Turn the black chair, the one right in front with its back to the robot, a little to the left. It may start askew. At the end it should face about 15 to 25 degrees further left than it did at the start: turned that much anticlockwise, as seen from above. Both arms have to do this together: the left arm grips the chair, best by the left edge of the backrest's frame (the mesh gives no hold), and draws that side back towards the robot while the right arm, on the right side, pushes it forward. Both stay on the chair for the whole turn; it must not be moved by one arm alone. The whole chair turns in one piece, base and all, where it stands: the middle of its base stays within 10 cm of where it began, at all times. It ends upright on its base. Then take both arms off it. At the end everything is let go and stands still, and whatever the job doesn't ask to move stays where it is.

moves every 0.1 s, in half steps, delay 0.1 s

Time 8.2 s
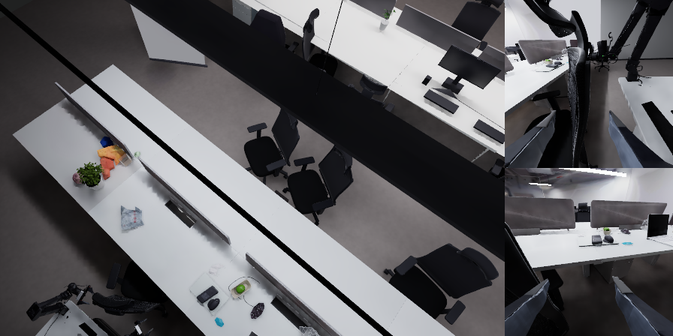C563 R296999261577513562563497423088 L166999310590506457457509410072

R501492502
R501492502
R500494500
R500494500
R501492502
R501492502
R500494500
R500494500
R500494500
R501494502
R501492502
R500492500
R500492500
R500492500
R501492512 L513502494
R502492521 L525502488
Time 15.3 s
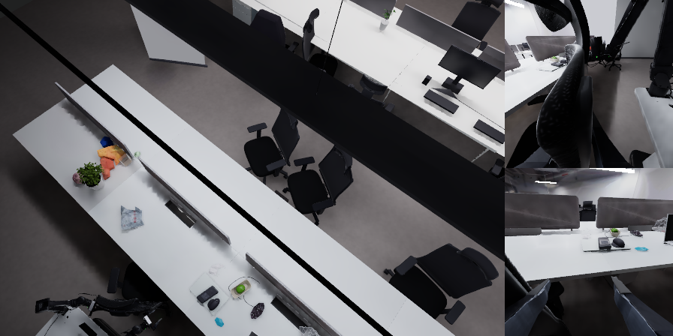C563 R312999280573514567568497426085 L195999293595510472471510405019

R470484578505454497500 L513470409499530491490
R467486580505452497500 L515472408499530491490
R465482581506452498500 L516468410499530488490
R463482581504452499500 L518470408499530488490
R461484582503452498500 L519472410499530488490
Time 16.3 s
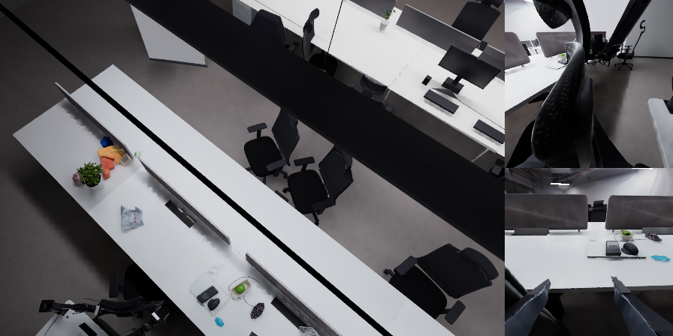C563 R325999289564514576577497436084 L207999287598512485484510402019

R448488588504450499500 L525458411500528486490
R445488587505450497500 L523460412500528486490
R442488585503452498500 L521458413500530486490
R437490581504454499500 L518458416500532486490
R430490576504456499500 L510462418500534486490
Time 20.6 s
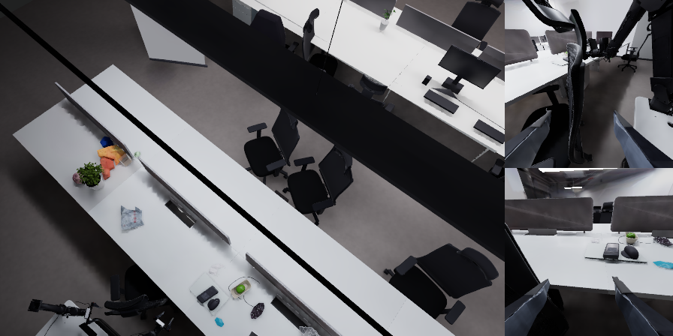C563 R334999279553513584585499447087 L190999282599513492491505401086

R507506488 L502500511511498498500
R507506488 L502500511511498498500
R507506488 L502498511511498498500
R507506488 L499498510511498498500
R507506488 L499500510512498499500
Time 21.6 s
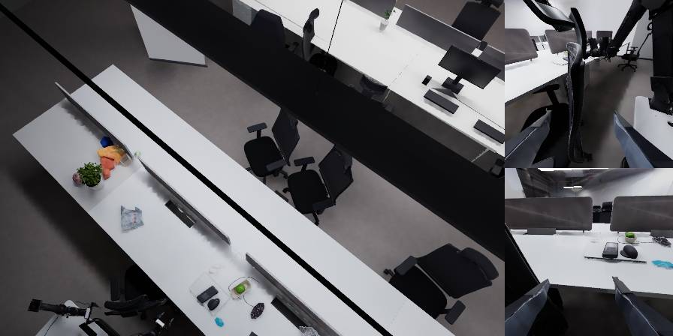C563 R334999279554513583584498446087 L190999282599513492491505401086

R502502496 L502498511511498498500
R502502496 L502498511511498498500
R502504496 L502498511511498498500
R502504496 L502498511511498498500
R502502496 L502498511511498498500
R502502496 L501498509509498499500
L499498506
hold
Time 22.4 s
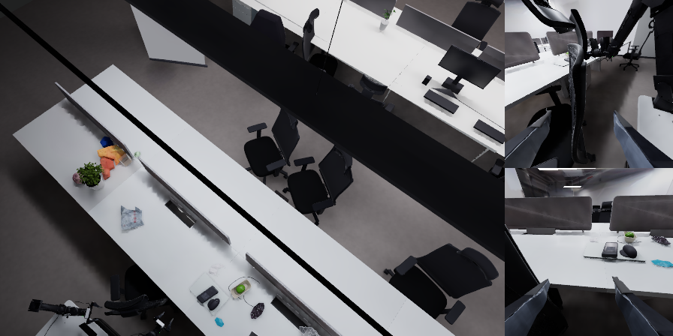C563 R334999278554513583584498446087 L190999283599513493492509401086

hold
hold
hold
hold
hold
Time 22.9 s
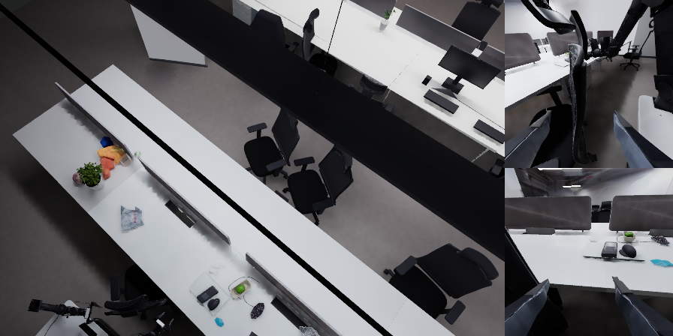C563 R334999278555514583584498445087 L190999283599513493492510401086

hold
hold
hold
hold
hold
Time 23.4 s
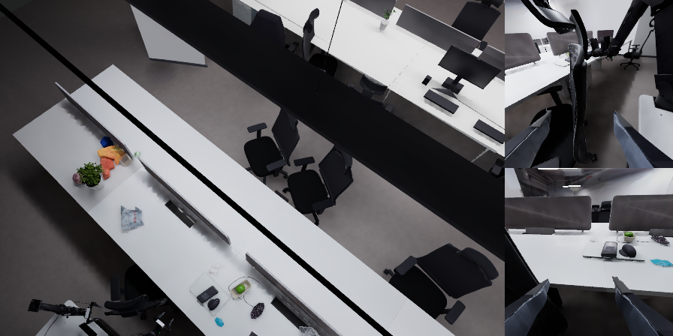C563 R334999278555514583584498445087 L190999284599513493492510401086

hold
hold
hold
hold
hold
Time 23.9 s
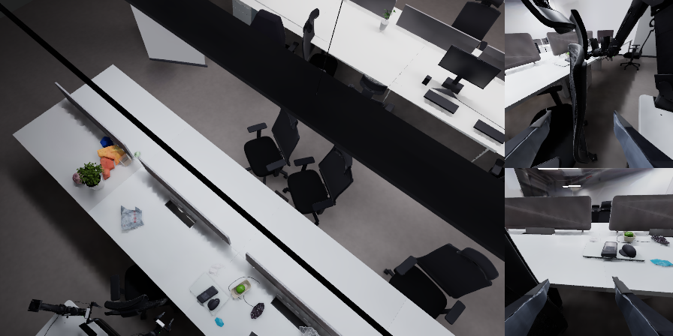C563 R334999278555514583584498445087 L190999284599513493492510401086

hold
hold
hold
hold
hold
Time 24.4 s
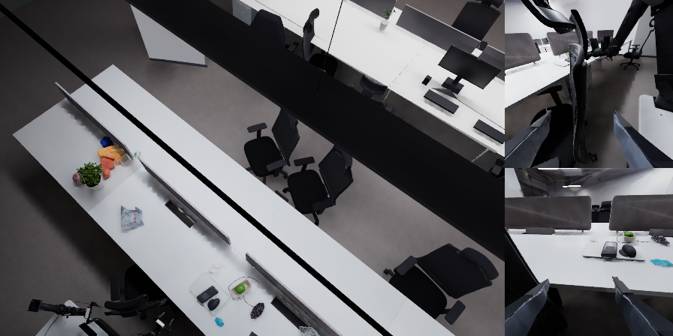C563 R334999278555514583584498445087 L190999284599513493492510401086

done
